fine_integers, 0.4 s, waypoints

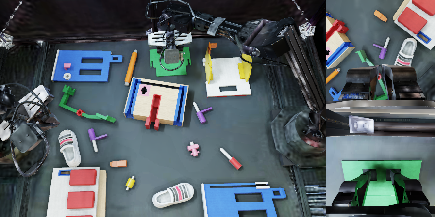R 345 -48 19, 0 1 -100, 3 -100 -1, 37. L 9 271 194, 1 -38 -93, -59 74 -31, 0. Camera -231 -17 837, 39 0 -92, -3 -100 -1
34461,-4790,1888,-31336,-471,-4,3743,942,27077,19439,9330,-28240,5587,0

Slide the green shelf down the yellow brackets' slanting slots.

34490,-4768,1030,-31318,-554,2,3800,943,26929,18583,9400,-28464,4983,0
